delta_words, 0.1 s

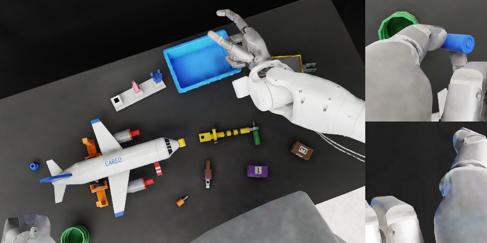R 78 803 401, -95 -7 32, -23 -57 -79, 94, tips -57 -47 197, -57 -158 195, -19 -80 96, 0 -82 92, 20 -88 81. L -335 851 -112, -29 86 -42, -51 23 83, 10, tips -38 91 191, -38 109 193, -17 78 100, 1 80 93, 21 83 84. Camera 998, 0 98 20, 100 0 0

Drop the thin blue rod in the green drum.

L right 13 down 13 away 1 tipnear 1 cw 5 tipleft 1 close 10t500500500
